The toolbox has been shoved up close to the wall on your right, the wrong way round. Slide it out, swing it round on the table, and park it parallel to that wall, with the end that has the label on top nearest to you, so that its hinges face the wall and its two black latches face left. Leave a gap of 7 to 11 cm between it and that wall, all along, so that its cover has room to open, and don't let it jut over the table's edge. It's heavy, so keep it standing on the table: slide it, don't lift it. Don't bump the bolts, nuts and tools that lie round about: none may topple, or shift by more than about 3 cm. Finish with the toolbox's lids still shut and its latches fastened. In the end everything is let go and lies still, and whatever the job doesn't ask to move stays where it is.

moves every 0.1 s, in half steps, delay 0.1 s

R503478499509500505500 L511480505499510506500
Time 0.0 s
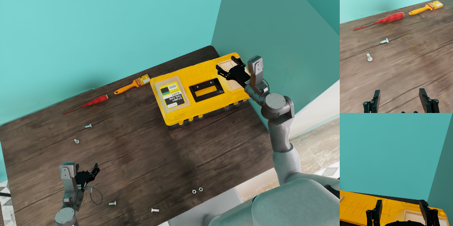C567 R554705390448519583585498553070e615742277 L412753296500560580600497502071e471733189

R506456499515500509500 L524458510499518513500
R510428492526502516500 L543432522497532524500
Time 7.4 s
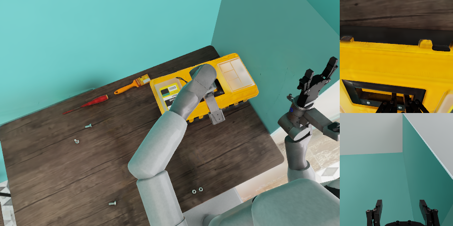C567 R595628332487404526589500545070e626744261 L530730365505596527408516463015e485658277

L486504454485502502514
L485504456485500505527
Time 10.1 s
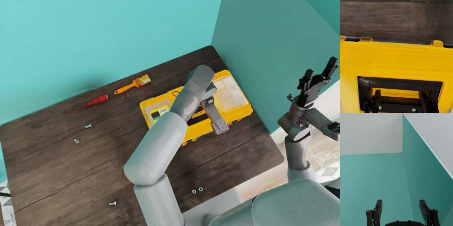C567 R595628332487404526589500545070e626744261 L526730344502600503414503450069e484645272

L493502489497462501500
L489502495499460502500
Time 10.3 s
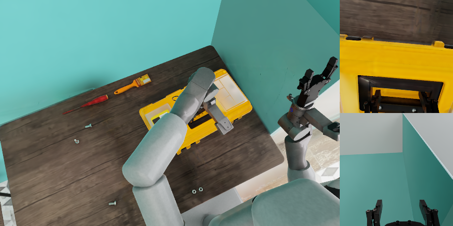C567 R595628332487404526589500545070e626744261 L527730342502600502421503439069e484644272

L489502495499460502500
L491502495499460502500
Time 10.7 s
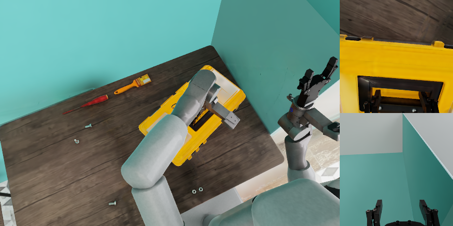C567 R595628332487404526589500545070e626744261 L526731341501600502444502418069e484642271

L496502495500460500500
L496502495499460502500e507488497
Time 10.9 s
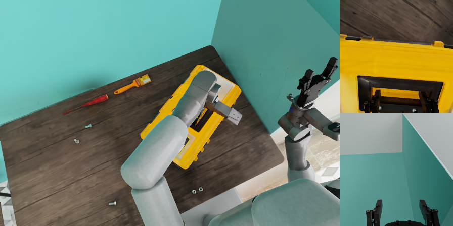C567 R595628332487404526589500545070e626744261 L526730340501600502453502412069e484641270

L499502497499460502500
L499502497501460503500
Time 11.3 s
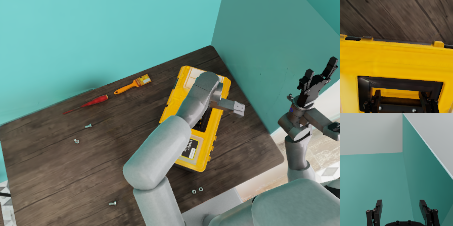C567 R595628332487404526589500545070e626744261 L526730339500600502477502403069e485640270

L500500500500500500500
L500500500500500500500
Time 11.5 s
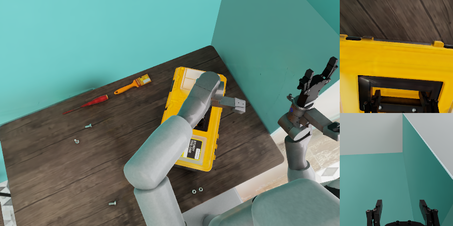C567 R595628332487404526589500545070e626744261 L527730340500600502484502401069e485640270

L496500502500486500500
L499500502500494500500
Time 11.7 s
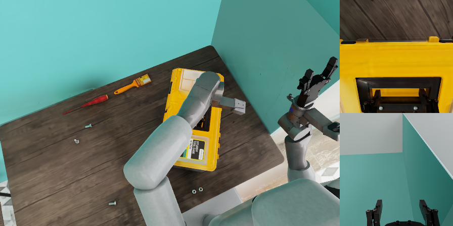C567 R595628332487404526589500545070e626744261 L527730339500600502487502401070e485640270

hold
hold
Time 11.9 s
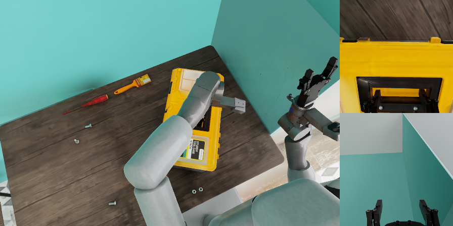C567 R595628332487404526589500545070e626744261 L527730340500600502487502401070e486640270

hold
L503498499500488500500
L506498499500478500500
L516498501501472498500
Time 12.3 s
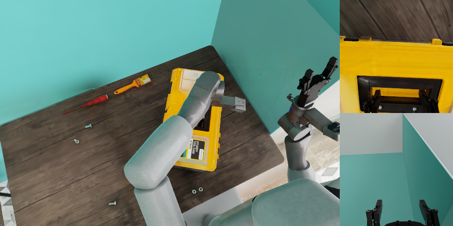C567 R595628332487404526589500545070e626744261 L527730339500600502495502400070e486640271

L525498501501468498500
L540498504500472493500
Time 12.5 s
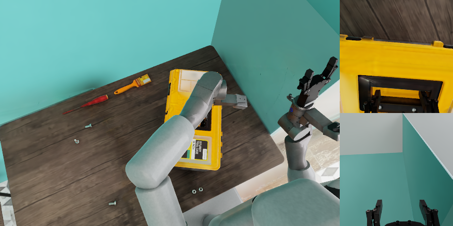C567 R595628332487404526589500545070e626744261 L530730339500600502507502400070e487640271

L551500505500478488500
L558498510501482487500
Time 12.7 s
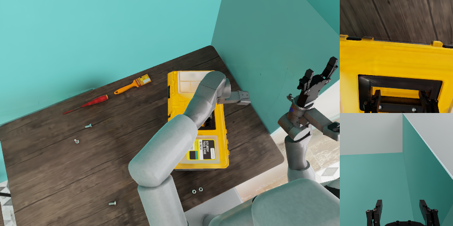C567 R595628332487404526589500545070e626744261 L533730340503600502513502401069e488641272

L562498510501484487500e502534515
L563498513503484483500e499538516
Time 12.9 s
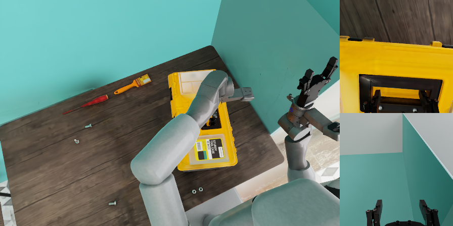C567 R595628332487404526589500545070e626744261 L539730341506600504522502403070e489644274

L567498513503486480500
L563496515504486482500
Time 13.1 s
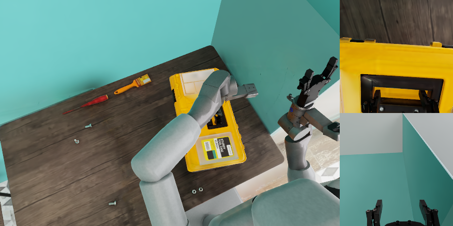C567 R595628332487404526589500545070e626744261 L545730343513599505528502404070e489648275

L563498520507484481500
L562496522505484480500
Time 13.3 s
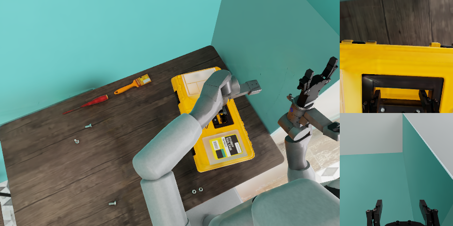C567 R595628332487404526589500545070e626744261 L549730344517598508533502406070e489650276

L556496520505486480500
L538496514506492487500
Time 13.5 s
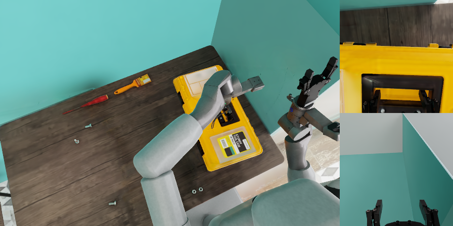C567 R595628332487404526589500545070e626744261 L554730347522597511539502408070e489654277

L531496510504496490500
L531496510504498490500
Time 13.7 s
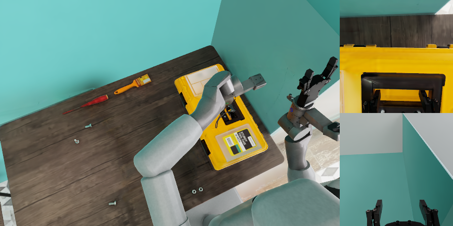C567 R595628332487404526589500545070e626744261 L557730348525596513541502409070e489656278

L535496512505498489500
L529496511504500490500
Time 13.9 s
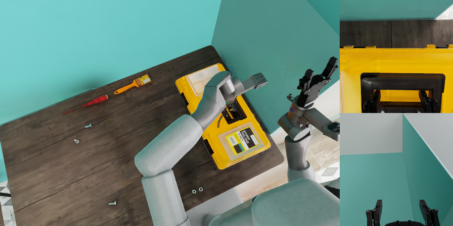C567 R595628332487404526589500545070e626744261 L560730349529595515543501410070e489658278

L520496505502500492500
L517496506503500495500
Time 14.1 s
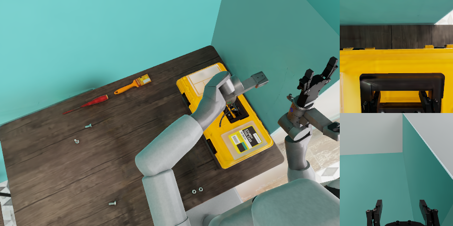C567 R595628332487404526589500545070e626744261 L562730350531594516543501410070e489659279

L518496504503502495500e506492499
L520496505504502493500e507490500
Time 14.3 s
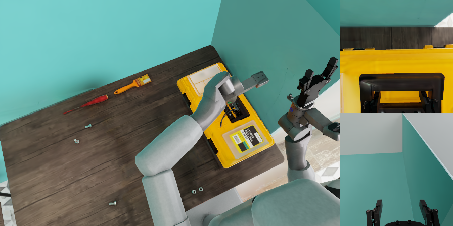C567 R595628332487404526589500545070e626744261 L563730350532593516543501410070e489660279

L518496509505502496500
L516496508505502496500
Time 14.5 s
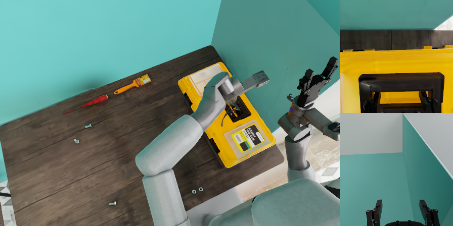C567 R595628332487404526589500545070e626744261 L564730351534593517543501410070e489659279

L514496504
L511496502
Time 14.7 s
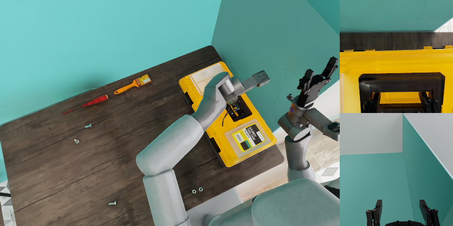C567 R595628332487404526589500545070e626744261 L565730352535592518543502410070e490659279

L509496501
L507496500
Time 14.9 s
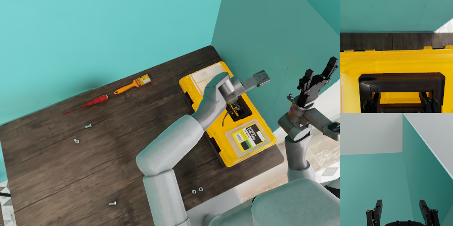C567 R595628332487404526589500545070e626744261 L565730352535592518543502410070e490659279

L507496500
L507496500
L507496500
L507496500
L500480496
L494466494
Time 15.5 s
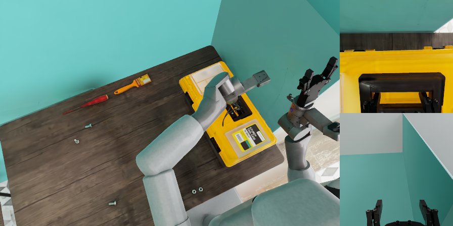C567 R595628332487404526589500545070e626744261 L565730351535592518543502410070e489659279

L473434486
L456414480
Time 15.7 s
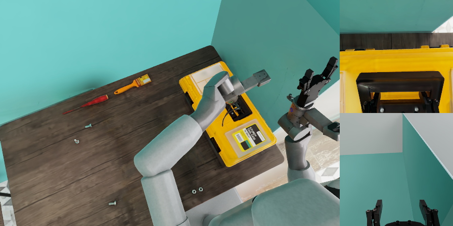C567 R595628332487404526589500545070e626744261 L563725349536592517542501409070e486655277

L438408478
L432416477
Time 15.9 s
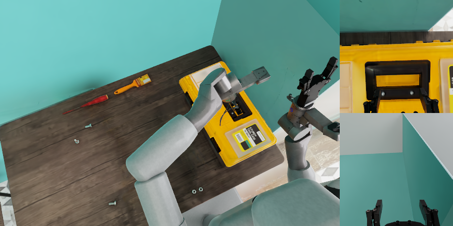C567 R595628332487404526589500545070e626744261 L559718348536592518542501409070e483652274

L437432480
L447448484
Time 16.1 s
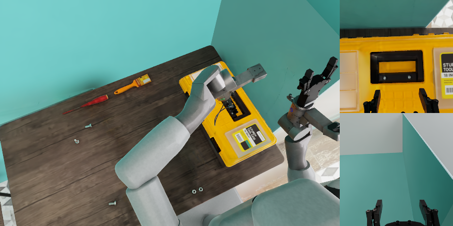C567 R595628332487404526589500545070e626744261 L552708345536591518542501409070e477646270

L468474492e488468478
L487492499e500480488
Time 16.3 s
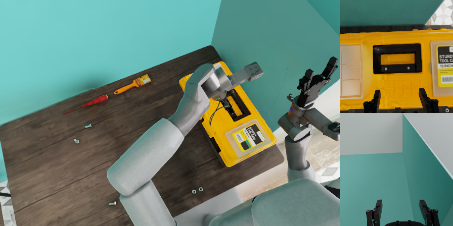C567 R595628332487404526589500545070e626744261 L549705343537591518542501409070e475644268

L492500502
L496500500
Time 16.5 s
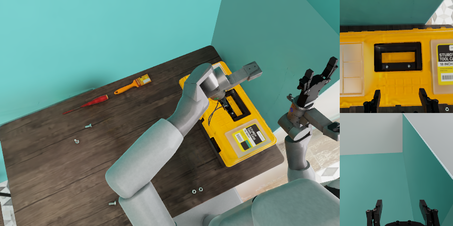C567 R595628332487404526589500545070e626744261 L548705343536591518542501409070e475642267

hold
L496500502
L496500502
hold
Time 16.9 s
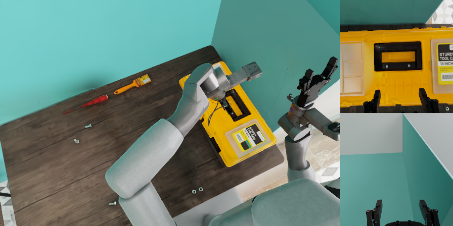C567 R595628332487404526589500545070e626744261 L548705343536592518542502409070e475642267

hold
hold
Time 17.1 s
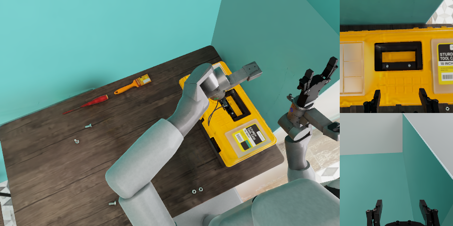C567 R595628332487404526589500545070e626744261 L548705343536592518542502409070e475642267

hold
hold
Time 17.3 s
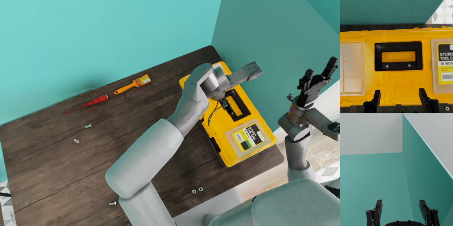C567 R595628332487404526589500545070e626744261 L548705343536592518542502409070e475642267

hold
hold
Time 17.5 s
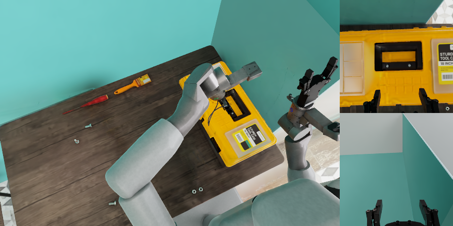C567 R595628332487404526589500545070e626744261 L548705343536592518542502409070e475642267

hold
hold
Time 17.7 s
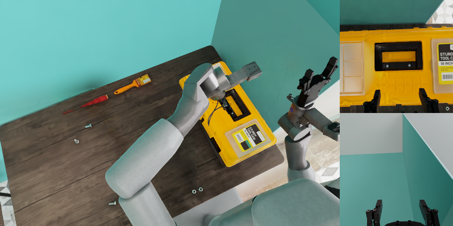C567 R595628332487404526589500545070e626744261 L548705343536592518542502409070e475642267

hold
hold
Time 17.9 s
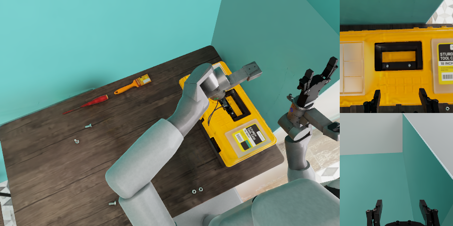C567 R595628332487404526589500545070e626744261 L548705343536592518542502409070e475642267

hold
hold
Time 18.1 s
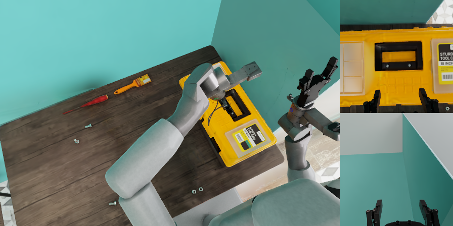C567 R595628332487404526589500545070e626744261 L548705343536592518542502409070e475642267

done
